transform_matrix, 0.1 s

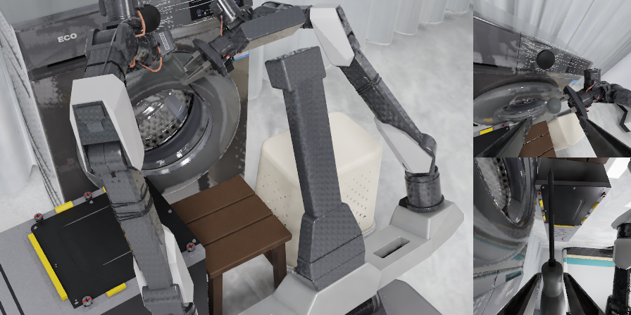R 403 52 718, 2 94 -35, -100 -1 -8, 24. L 360 132 818, 55 -60 -59, -41 -80 43, 58. Camera -581 575 1467, 61 -42 -67, -56 -83 0
right matrix: 0.080 -0.997 0.016 0.403 -0.349 -0.013 0.937 0.052 -0.934 -0.081 -0.349 0.718; gripper: 0.024
left matrix: 0.730 -0.410 0.547 0.360 -0.004 -0.803 -0.596 0.132 0.684 0.433 -0.587 0.818; gripper: 0.058

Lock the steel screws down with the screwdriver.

right gripper: 0.000
left matrix: 0.729 -0.413 0.546 0.373 -0.015 -0.807 -0.591 0.113 0.685 0.422 -0.594 0.794
